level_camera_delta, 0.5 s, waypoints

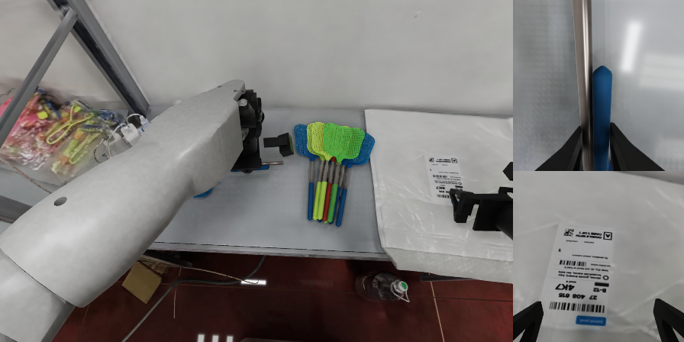R 463 502 185, 14 65 75, 99 -16 -5, 89. L -36 531 270, 1 100 0, 6 0 -100, 21. Base. Head 0 58. Camera 572, -2 90 44, 100 2 0

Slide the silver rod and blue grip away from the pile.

R500500500500500500500 L499496502500500500495 B500500500
